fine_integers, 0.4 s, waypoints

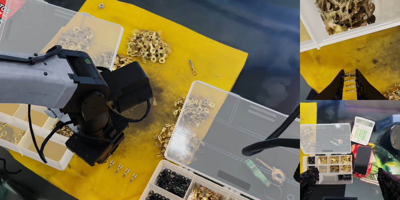R 281 -276 306, 47 1 -88, 1 -100 0, 94. L 247 86 27, 1 -3 -100, 99 -11 1, 20. Camera 18 -161 739, 45 28 -85, 52 -86 -1
28105,-27586,30553,-30432,-179,-7667,9400,24665,8601,2734,23202,20784,-176,1989

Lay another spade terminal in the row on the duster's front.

28095,-27588,30571,-30427,-162,-7673,9400,24201,9130,1832,23362,21114,65,1594
